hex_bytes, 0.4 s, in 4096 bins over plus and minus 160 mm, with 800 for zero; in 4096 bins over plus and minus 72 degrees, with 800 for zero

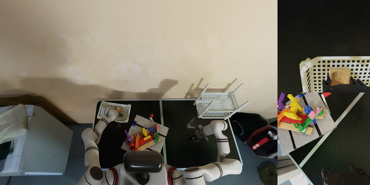R 357 1177 276, -33 94 -1, 70 26 67, 62. L -179 1299 520, 6 94 34, -99 1 15, 52. Camera 1329, 0 87 50, 100 0 0

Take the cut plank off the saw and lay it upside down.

8008008008008008000028107FE83E800800800D4A
